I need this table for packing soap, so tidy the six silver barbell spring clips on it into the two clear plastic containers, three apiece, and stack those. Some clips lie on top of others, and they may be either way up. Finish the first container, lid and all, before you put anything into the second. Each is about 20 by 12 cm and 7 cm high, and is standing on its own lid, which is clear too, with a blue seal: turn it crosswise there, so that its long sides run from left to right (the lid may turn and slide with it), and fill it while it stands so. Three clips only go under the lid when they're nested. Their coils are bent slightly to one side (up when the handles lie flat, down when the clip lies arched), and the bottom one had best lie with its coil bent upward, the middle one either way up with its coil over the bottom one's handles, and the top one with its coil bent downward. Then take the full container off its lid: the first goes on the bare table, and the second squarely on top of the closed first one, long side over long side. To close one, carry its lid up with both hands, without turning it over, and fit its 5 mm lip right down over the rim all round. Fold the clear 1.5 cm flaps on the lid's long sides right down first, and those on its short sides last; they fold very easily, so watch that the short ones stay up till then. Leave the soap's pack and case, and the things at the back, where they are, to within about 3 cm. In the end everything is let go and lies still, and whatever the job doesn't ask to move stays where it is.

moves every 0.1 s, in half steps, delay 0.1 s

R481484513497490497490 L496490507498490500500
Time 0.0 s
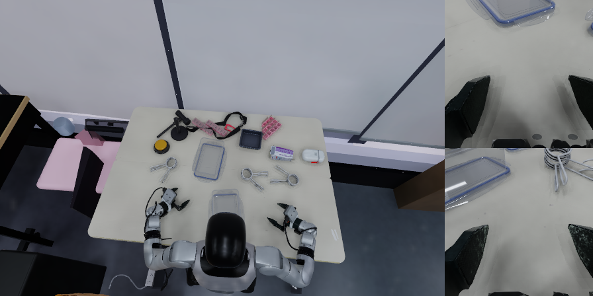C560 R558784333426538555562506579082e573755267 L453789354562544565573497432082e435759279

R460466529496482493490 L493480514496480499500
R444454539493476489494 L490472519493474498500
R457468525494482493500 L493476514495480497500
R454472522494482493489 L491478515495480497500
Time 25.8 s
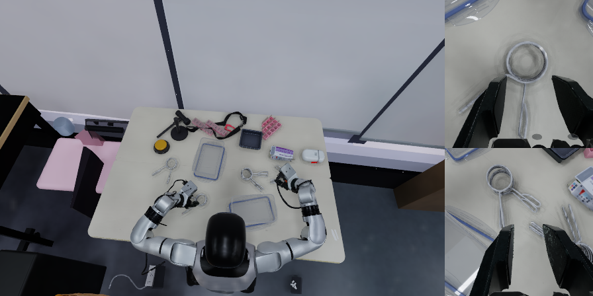C560 R561759364454571552576501565029e581728297 L469780345552582526561486422044e426737296

L482500509506540517491
L482498511508540516494
L481498513510540516491
L481498513512540514494
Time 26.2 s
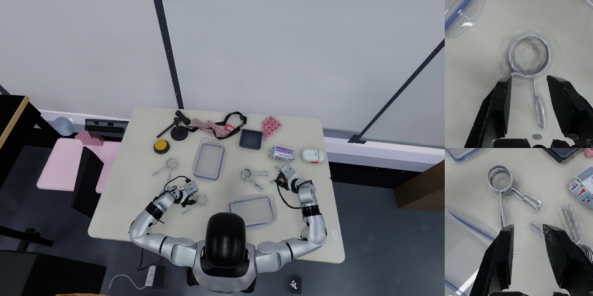C560 R561759364453571552576502565029e581728296 L467780345550585516543492410035e426733299

L479496516514540513494
L481494515516540513500
L482492517518542512500
L482490517519542512500
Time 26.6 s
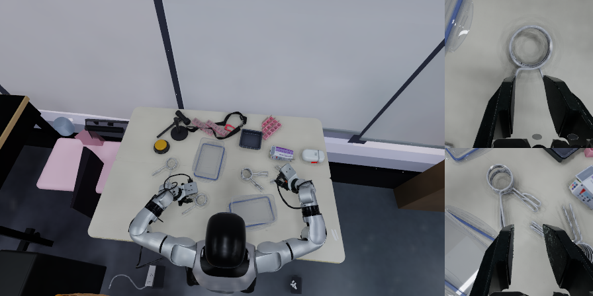C560 R561760363453571552576502565029e581728296 L465780346547588509519500402028e426732300

L482490517519542510500
L484490517518540508500
L484490519520540507500
L486490518520542505500
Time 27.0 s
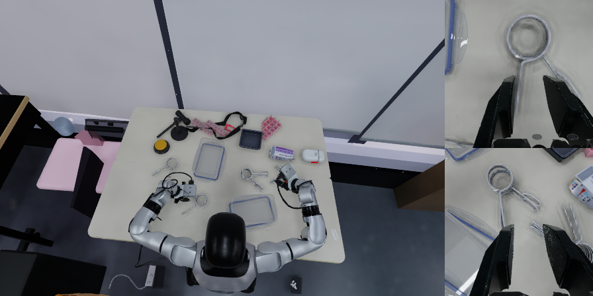C560 R561760363453571552576502565029e581728296 L462780347544589505493509401028e427731301

L491490515515528502500
L497490513510512499500
L499492511506502499500
L499492511
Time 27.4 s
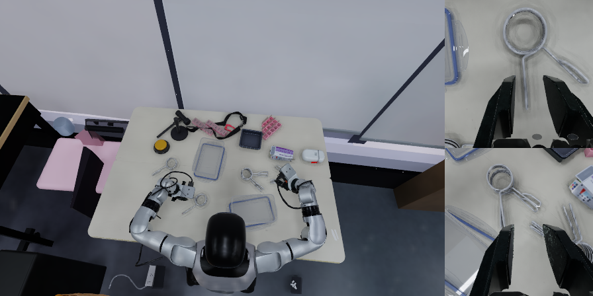C560 R561760363453571552576502565029e581728296 L461779348543590503477514404028e427732302

L499492511
L501492510
L500492508
L501494506
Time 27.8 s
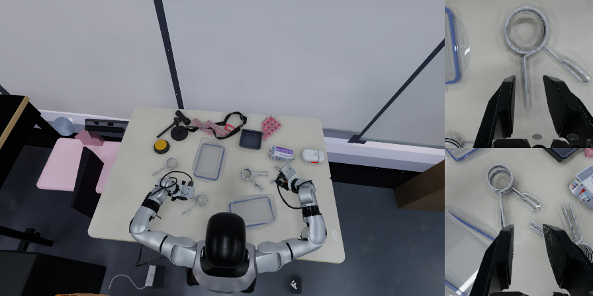C560 R561760363453571552576502565029e581728296 L461779348544590504478515404028e427732302

L501496504
L500498502
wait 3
L503520503500496502500
L506536507500492502500
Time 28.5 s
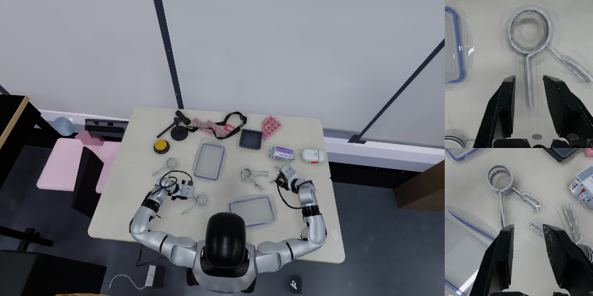C560 R561760363453571552576502565029e581728296 L461779349544590506478517404028e427732302

L506546507499492502500
L500534502499494502500
L500528500
L501526498
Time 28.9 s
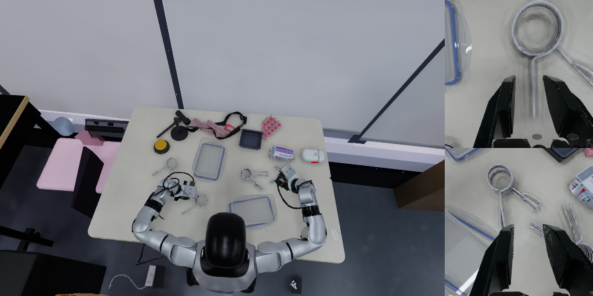C560 R561760363453571552576502565029e581728296 L462784350543590508482517403028e428735303

L503528497
L501526496
L501518496
L501518498
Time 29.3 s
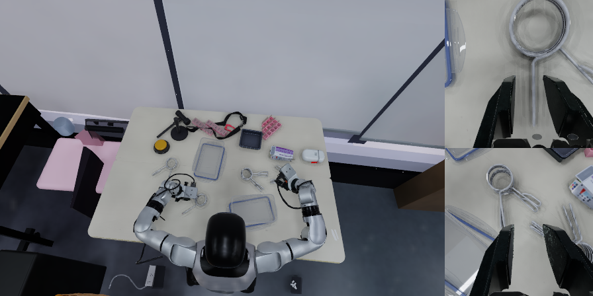C560 R561760363453571552576502565029e581728296 L463788351543590508483517403028e429737303

L503520497
L503522495
L501516496
L501510496
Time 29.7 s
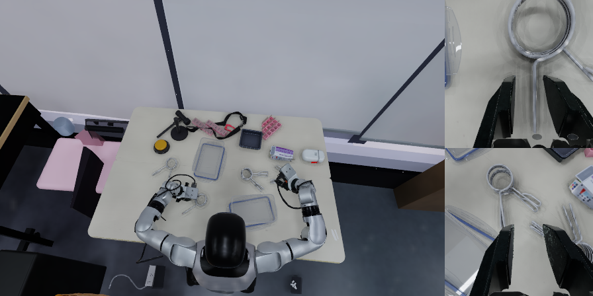C560 R561760363453571552576502565029e581728296 L463790351543590509483517403028e429738303

L501506496
L501504496499500502472
L501504496499500502472
L501504496498500500485
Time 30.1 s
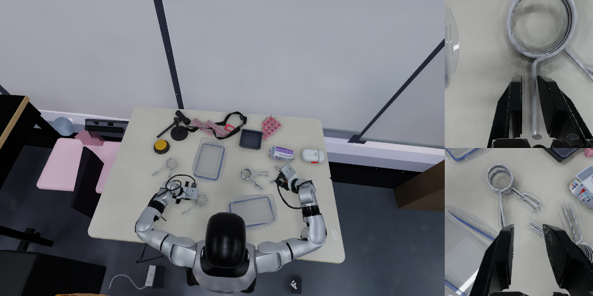C560 R561760363453571552576502565029e581728296 L463791351542590508483517403010e430738304

L501504496
L501504496
L499504496
L499504496
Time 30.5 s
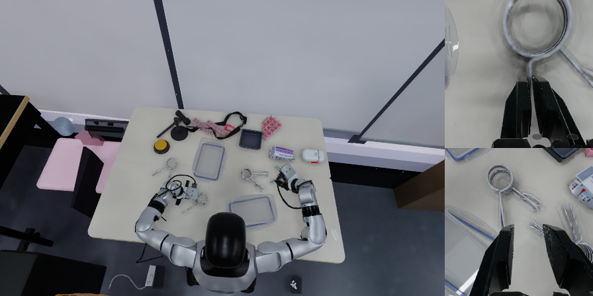C560 R561760363453571552576502565029e581728296 L463791351542590508483517403005e429738303

L499502496
L500502498
L500502498
L499504496
L500502498
L500474498
L500446498
L524422496502502500496
L550408504507504496497
L583410495507506494497
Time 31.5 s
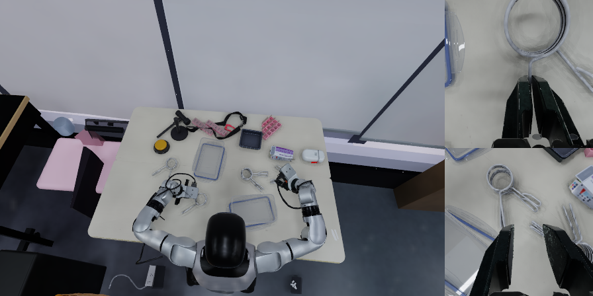C560 R561760363453571552576502565029e581728296 L466782349541591507481516403004e429734304

L603414490505504495497
L602432488505504495497
L592452487
L577466487502502500497
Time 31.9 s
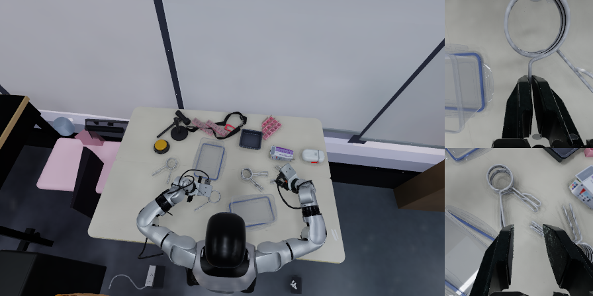C560 R561760363453571552576502565029e581728296 L481771348544589509479520404004e432732309

L556474492
L556478494504502499497
L565478496
L583474495506504499497
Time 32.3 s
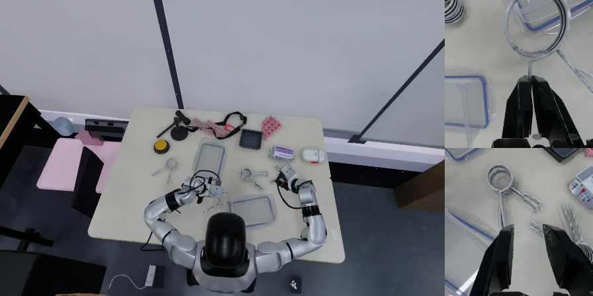C560 R561760363453571552576502565029e581728296 L493767345545589507477519404004e438732316

L555480498
L555486498506502500497
L564488500508502498497
L584484497507504496497
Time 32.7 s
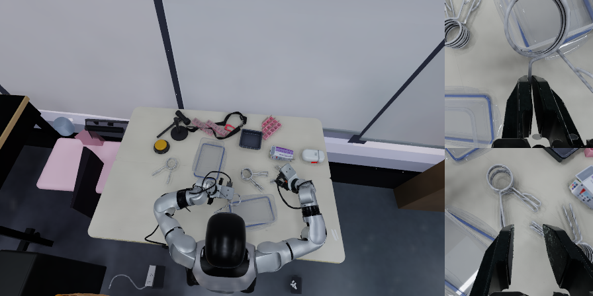C560 R561760363453571552576502565029e581728296 L504765343545589507475520405004e446732322

L559488504506498499497
L559490504506498499497
L566492502508500498497
L579492501510502498497
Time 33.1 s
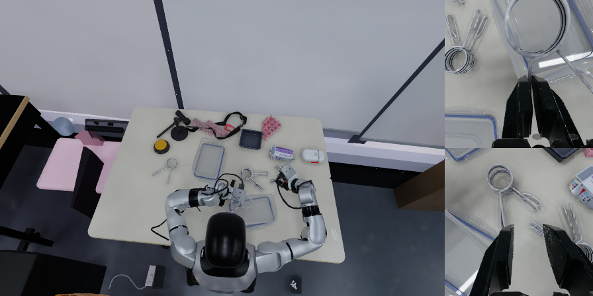C560 R561760363453571552576502565029e581728296 L516765341546589506473521406004e457733326

L559492506508500498497
L550494508508498498497
L545494507508500498497
L547494505507500496497
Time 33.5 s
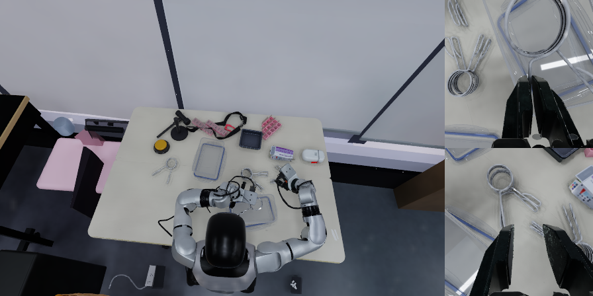C560 R561760363453571552576502565029e581728296 L528766340546588507472522407004e468733328

L538494505507500496497
L533492506505500497497
L526490506506502499497
L524488506508502498497
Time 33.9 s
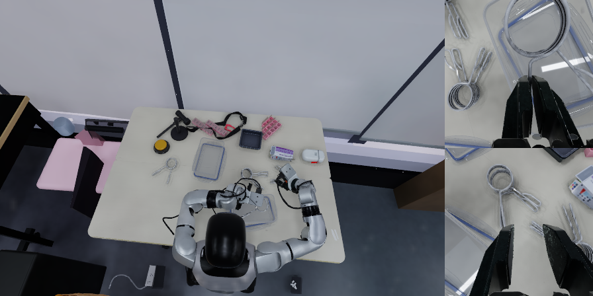C560 R561760363453571552576502565029e581728296 L532767339546588507472522407004e472734328

L524488504507502496497
L526488504507502496497
L526488506505502497497
L520488507505502497497
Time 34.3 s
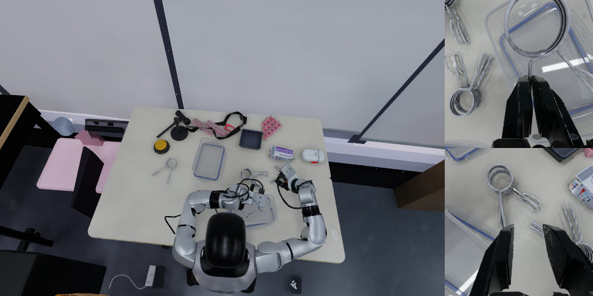C560 R561760363453571552576502565029e581728296 L535768339547588507471523407004e475734327

L514488507505502497497
L510486506508502498497
L509486504506502499497
L507486504506500499497
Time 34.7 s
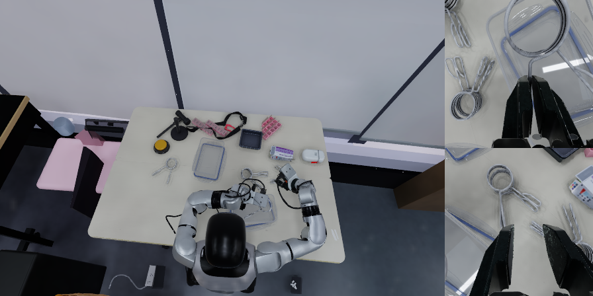C560 R561760363453571552576502565029e581728296 L537768340547588508471524407004e476734327

L505490503
L502492501
L502494501
L502496500
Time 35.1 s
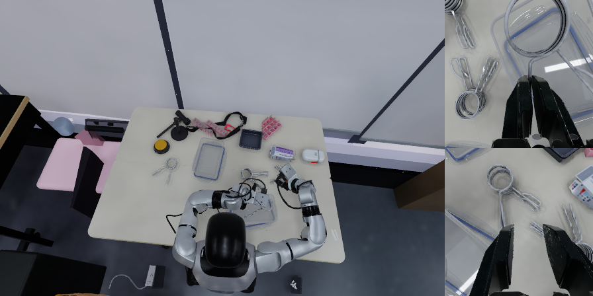C560 R561760363453571552576502565029e581728296 L537767340547588509471525408004e477733327

hold
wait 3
L500516498493500504497
L499534496488500509497
L497554497488500509497
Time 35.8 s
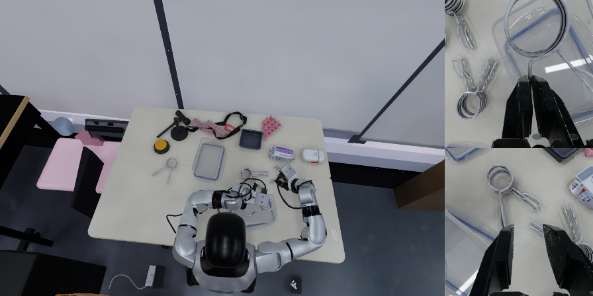C560 R561760363453571552576502565029e581728296 L538767340547588509471525407004e477733327

L495562497491500506497
L495550497
L498540499
L498534500
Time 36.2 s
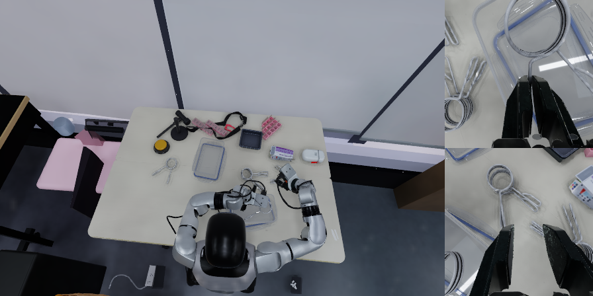C560 R561760363453571552576502565029e581728296 L537776340544589505471520406004e477737326

L498532500
L500528498
L499522496
L499520496
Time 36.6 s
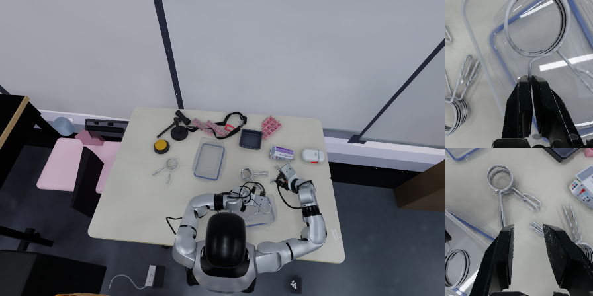C560 R561760363453571552576502565029e581728296 L537780340544589506471520406004e477739325

L498522499
L498524499
L498522499
L499514496499502502515
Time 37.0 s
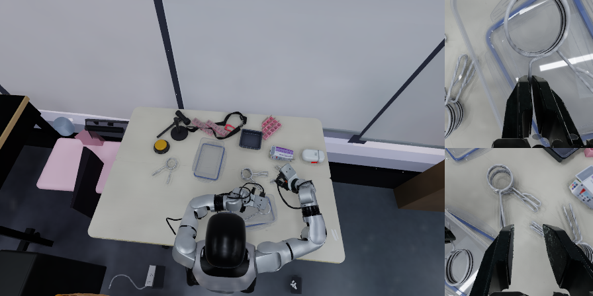C560 R561760363453571552576502565029e581728296 L537783340544590506471520406004e477741325

L499510496499502502515
L499508496499500502512
L497506497
L497506497
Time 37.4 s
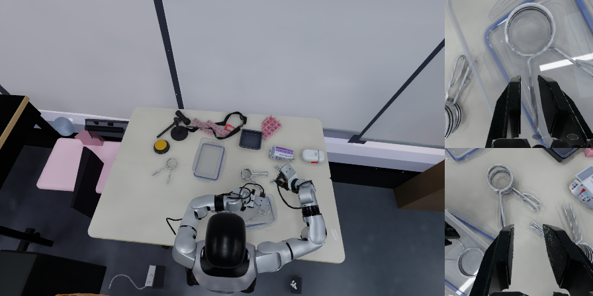C560 R561760363453571552576502565029e581728296 L537783340544590506471520407017e477741324

L497506497
L497504497
L498504499
hold
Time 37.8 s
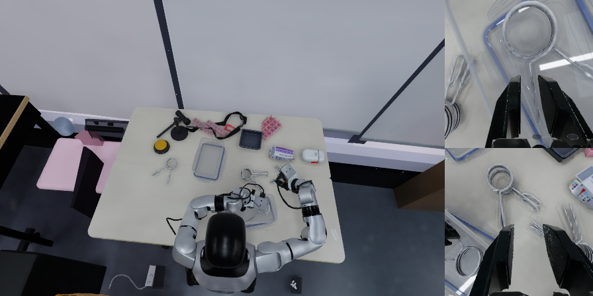C560 R561760363453571552576502565029e581728297 L537784340543590506471520406018e477741325

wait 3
R477518506494496500500 L500480498
R452534512485490500500 L500460498
R455536511485492498500 L501460498
R459546508481492497500 L498448499
R451550508479490497500 L494434500497498497500
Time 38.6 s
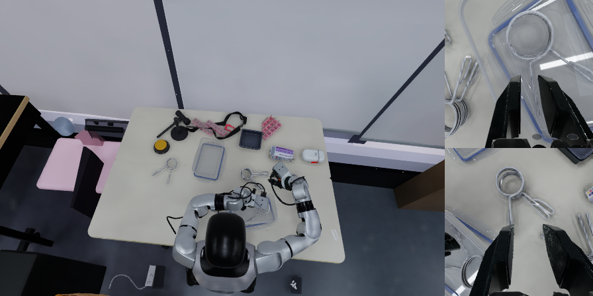C560 R554763365450574546572506569029e578730302 L537779340543590506470520407018e477738326

R455542509481490499500 L494438500
R464538505483492496500 L469456493489496490500
R465536507483494496500 L444466492482494486500
R453540510481490499500 L426464492479490481500
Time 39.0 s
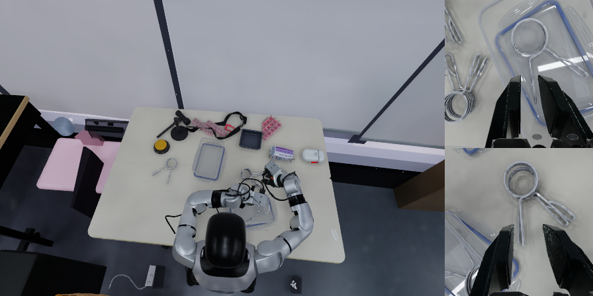C560 R546770367448578535569514571029e573732308 L533770340546589504473518406018e474734327

R471530507487494497500 L453472487486496485500
R490516502493498498500 L453480487487498483500
L444486490485496481500
R496500501 L426488492484494477500
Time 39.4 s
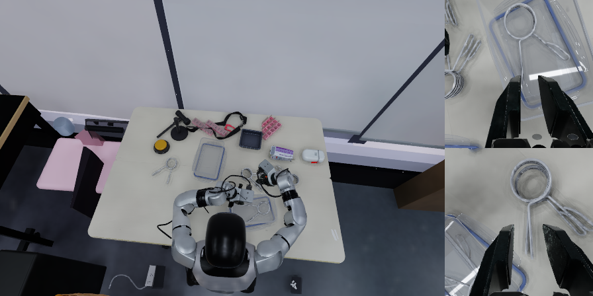C560 R542774368447580529567519572029e569733313 L520768339554584497480509402018e460737325

R496500501 L450484490489498480500
R494500500 L459490492491500482500
R496498501 L466496494494500483500
R496498501 L462502495494498485500
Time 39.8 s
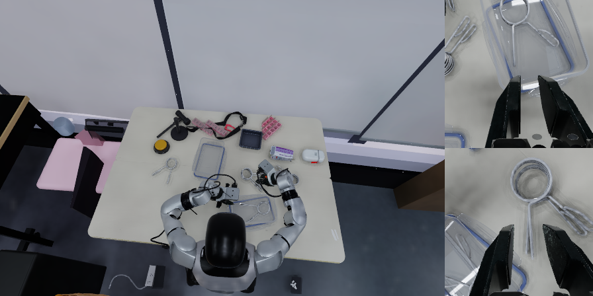C560 R542774368447580528567519572029e568733313 L511768338563578492484503401018e448741320

L472498495497500486500
L477496498498500490500
L481496499498500492500
L483498498496500493500
